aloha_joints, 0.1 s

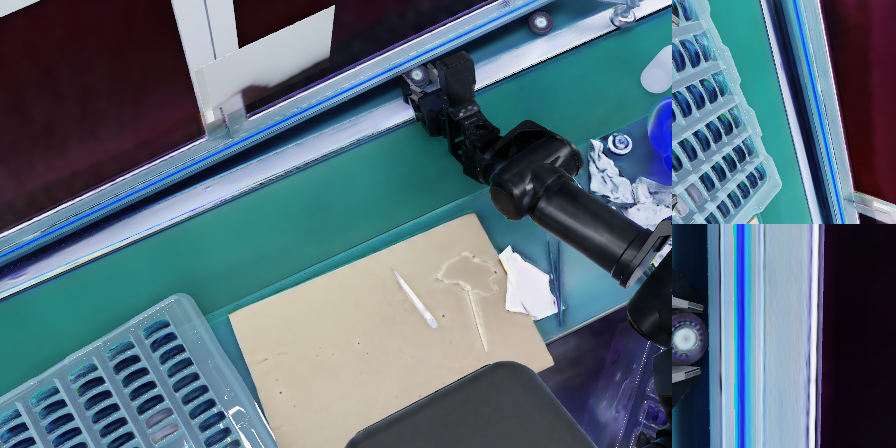R joints -20 -33 35 -71 -47 9 -18, 608 -311 4, 89 -3 -46, -3 -100 0, 43. L joints 36 7 54 -142 -2 46 -74, 248 432 175, 74 -31 -59, -38 -93 1, 107. Camera 162 58 1068, 25 -12 -96, -43 -90 0
[0.630, 0.121, 0.948, -2.480, -0.029, 0.799, -1.289, 1.00, -0.346, -0.575, 0.606, -1.241, -0.828, 0.161, -0.321, 0.40]

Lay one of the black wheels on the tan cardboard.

[0.630, 0.121, 0.948, -2.480, -0.029, 0.799, -1.289, 1.00, -0.358, -0.591, 0.599, -1.275, -0.863, 0.227, -0.333, 0.26]
